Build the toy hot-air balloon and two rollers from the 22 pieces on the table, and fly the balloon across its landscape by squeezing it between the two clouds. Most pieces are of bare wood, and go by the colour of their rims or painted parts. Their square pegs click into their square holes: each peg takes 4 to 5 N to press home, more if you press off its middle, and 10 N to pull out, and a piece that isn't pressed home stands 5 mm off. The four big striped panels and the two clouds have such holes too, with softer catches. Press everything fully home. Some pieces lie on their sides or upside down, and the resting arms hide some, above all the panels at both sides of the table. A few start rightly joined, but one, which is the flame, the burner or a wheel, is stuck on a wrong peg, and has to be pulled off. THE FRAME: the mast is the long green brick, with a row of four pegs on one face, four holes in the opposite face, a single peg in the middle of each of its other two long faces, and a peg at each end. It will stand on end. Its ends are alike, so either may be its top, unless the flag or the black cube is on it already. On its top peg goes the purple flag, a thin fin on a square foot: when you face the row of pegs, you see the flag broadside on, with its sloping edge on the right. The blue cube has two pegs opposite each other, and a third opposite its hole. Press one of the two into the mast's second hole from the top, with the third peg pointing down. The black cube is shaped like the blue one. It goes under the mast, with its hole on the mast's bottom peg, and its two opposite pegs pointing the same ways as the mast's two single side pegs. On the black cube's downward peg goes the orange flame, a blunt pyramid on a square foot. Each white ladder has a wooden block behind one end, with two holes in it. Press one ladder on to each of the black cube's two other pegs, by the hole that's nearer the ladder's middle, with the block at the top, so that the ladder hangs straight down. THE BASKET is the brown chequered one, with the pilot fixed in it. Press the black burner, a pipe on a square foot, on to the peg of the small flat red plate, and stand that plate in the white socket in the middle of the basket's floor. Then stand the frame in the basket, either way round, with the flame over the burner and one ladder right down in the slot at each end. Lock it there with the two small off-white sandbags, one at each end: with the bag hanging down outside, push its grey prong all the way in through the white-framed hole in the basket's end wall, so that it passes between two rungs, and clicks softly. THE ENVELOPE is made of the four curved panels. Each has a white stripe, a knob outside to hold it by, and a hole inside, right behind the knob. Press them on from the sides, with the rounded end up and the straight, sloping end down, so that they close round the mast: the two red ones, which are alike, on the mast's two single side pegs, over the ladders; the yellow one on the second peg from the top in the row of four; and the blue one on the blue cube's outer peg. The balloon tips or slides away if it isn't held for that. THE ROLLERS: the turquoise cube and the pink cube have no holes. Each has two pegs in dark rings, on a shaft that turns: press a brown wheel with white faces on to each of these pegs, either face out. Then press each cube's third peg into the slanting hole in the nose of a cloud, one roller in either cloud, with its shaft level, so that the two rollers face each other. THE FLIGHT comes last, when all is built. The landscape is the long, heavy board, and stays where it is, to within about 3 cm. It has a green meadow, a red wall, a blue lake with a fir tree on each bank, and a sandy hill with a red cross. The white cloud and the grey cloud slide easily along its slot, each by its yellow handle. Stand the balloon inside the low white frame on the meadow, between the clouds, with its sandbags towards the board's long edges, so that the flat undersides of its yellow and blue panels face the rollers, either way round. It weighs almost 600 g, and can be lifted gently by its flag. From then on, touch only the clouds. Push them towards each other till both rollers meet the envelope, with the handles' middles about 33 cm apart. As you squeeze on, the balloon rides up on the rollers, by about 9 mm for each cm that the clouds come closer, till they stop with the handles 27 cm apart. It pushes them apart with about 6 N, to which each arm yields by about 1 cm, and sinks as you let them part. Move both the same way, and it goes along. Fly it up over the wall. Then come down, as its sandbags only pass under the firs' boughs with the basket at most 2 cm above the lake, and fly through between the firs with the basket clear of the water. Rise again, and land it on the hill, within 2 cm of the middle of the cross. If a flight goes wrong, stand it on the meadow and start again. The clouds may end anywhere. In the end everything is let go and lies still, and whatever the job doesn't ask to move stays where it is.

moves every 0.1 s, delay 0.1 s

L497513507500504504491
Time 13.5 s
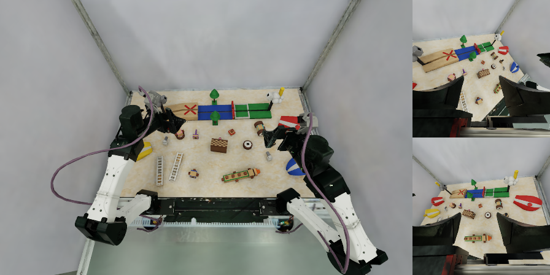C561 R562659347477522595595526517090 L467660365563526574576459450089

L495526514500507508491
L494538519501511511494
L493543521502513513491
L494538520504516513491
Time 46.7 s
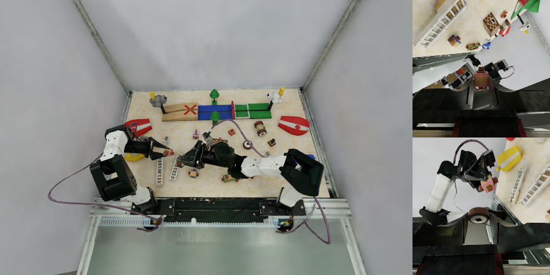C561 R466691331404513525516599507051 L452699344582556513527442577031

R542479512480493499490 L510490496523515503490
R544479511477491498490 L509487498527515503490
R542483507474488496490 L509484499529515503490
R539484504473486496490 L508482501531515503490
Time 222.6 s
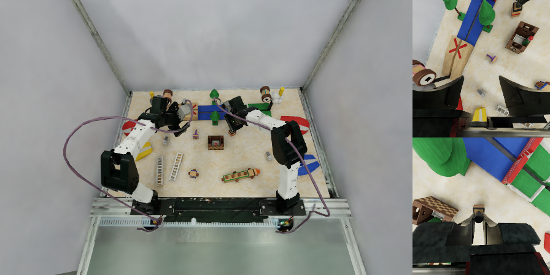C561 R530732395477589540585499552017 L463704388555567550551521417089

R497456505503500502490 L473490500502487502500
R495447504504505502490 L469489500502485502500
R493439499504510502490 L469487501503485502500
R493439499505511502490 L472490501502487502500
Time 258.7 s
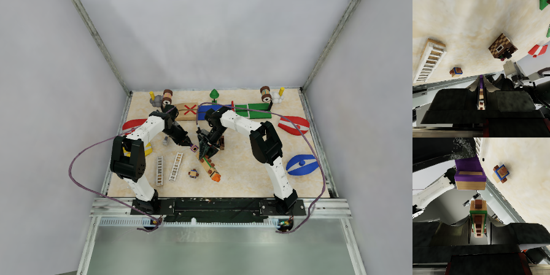C561 R487711338437547439562578496031 L477720362549587501569461561005

R489488512495503505490 L500495500
R491486511496503505490 L499495500
R492485511496503505490 L499495500
R493485511495504504490 L499495500
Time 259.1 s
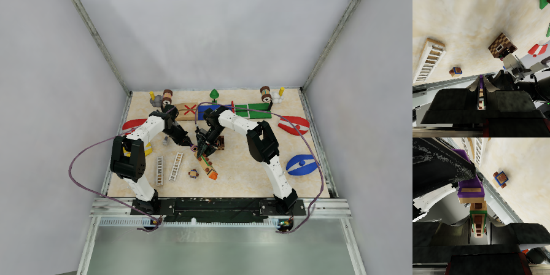C561 R484713341436547439562579496031 L477720362549587501568461561005

R494485509495503504490 L499495500
R496484506495503504490 L499495500
R497483504495502504490 L499495500
R498482503495502504490 L499496500
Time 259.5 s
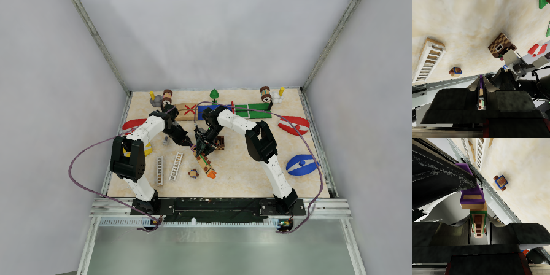C561 R483713342436547440561579495031 L477719362549587502568460561005

R498482502495502504490 L499498500
R498483502496503504490
R499483502496503504490
R499483502496503504490
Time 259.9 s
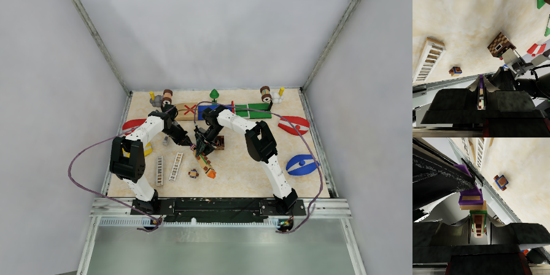C561 R483713342435547440562579495031 L476719362550587502568460561005

R499483502496502504490
R499483502496502504490
R499483502496502504490
R499483502496502504490
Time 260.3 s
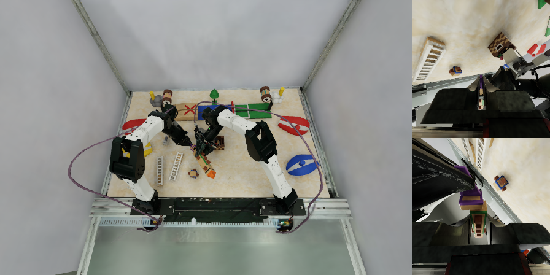C561 R483713342435547440562579495031 L476719362549587502568460562005

R499483501496502504490
R499483502496502504490
R499483502496502504490
R499483502496502504490
R499483502496502504490
R499483502496502504490
R499484502496502504490
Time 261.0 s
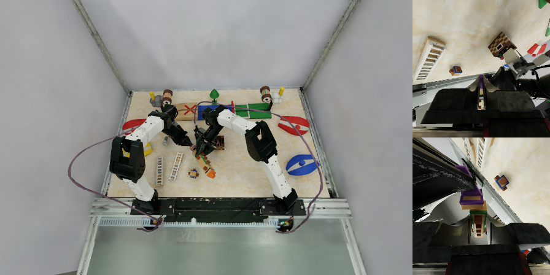C561 R483712342435545439561579493031 L476719362549587501568460562005

R500487502497502503490
R500490502
R500493501
R500494501
